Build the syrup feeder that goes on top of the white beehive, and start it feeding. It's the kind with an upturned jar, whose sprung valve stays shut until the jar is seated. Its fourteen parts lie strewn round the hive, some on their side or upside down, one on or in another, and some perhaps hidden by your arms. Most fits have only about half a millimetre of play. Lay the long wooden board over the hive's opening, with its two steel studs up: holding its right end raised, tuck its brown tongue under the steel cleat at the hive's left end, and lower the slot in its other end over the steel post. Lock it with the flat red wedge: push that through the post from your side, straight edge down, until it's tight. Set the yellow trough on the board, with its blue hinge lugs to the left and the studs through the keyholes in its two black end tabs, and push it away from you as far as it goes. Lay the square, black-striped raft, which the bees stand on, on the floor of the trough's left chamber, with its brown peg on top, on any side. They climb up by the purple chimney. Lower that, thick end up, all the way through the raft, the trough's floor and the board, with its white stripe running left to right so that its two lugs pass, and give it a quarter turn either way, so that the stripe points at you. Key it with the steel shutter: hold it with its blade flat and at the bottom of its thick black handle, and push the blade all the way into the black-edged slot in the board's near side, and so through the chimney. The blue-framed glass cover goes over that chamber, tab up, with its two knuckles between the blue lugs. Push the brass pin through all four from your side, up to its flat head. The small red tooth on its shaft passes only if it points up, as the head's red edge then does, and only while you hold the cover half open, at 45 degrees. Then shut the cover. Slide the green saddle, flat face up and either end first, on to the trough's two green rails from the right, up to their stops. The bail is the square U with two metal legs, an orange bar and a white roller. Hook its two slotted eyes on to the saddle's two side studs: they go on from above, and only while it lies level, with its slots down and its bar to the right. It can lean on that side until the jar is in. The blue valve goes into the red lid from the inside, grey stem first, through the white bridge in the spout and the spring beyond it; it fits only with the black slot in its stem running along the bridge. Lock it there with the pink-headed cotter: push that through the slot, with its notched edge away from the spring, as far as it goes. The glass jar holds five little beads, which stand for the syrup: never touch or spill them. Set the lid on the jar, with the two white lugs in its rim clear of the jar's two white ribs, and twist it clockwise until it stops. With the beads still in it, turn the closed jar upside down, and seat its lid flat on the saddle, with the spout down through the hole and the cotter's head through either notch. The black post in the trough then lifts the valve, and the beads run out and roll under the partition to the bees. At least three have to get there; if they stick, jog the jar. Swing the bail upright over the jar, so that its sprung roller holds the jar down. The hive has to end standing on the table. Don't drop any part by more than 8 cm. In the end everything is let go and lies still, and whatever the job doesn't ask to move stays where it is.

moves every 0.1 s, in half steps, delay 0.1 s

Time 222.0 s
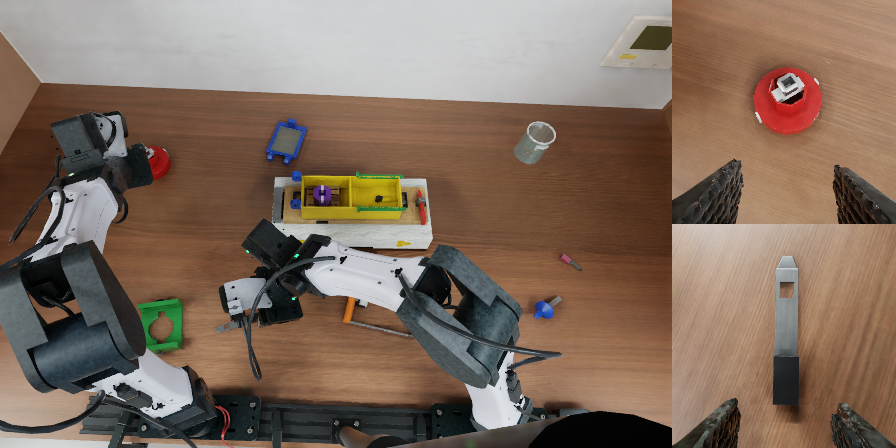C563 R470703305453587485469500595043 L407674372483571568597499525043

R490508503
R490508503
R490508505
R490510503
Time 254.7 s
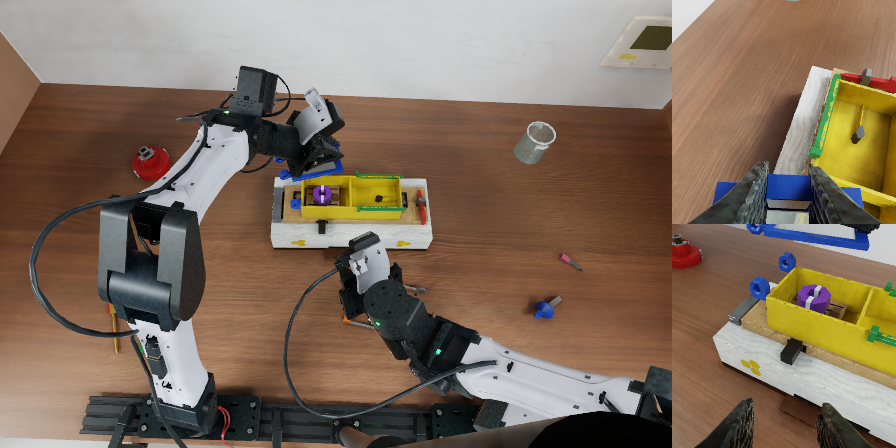C563 R509669322457537582588500547029 L508663371582554520526497404018

L532474448511536489490
L532482450509536487490
L531486454507532487490
L522486468505524490490
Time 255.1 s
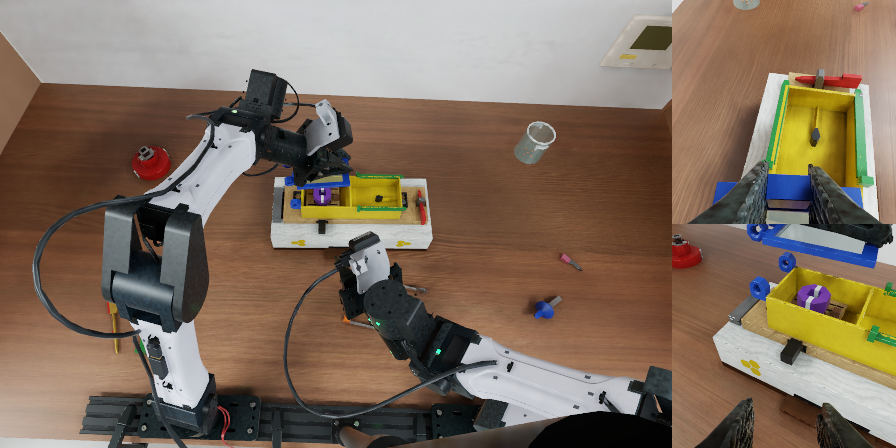C563 R509669322457537582588500547029 L512663364585553509510500401018

L515494481503516490490
L511502487501510490490
L509510489497508492490
L509520485493508492490
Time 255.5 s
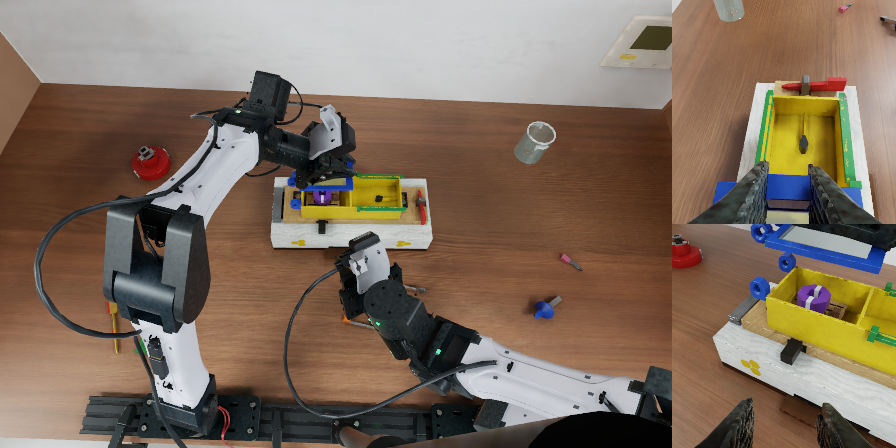C563 R509669322457537582588500547029 L513662362586551506504504400018

L509526481489508493490
L509532479487508493490
L508538477486508495490
L507536479486508495490
